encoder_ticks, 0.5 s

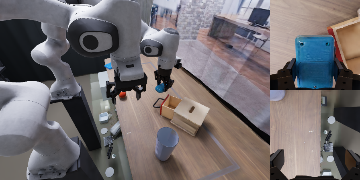R joints 0 -40 0 -154 1 113 46, 325 -251 301, -3 1 -100, -100 3 3, 85. L joints -26 29 -4 -97 5 128 -96, 590 -79 164, 3 2 -100, 31 -95 -1, 48. Camera 252 -593 658, 23 72 -66, 95 -30 0
2042,1590,2051,292,2054,3331,2570,85,1753,2383,2001,939,2106,3500,959,48

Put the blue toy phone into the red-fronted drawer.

2042,1590,2051,292,2054,3331,2570,85,1703,2520,2016,1170,2071,3397,792,8
